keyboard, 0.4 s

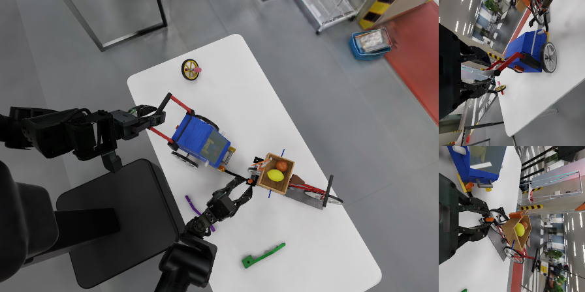R 96 793 57, 67 50 54, 63 0 -78, 25. L -195 654 283, 51 64 57, -85 28 45, 37. Camera 899, 0 97 24, 100 0 0

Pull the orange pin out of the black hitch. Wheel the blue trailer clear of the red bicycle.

R> d8 f5 w6 L> s1
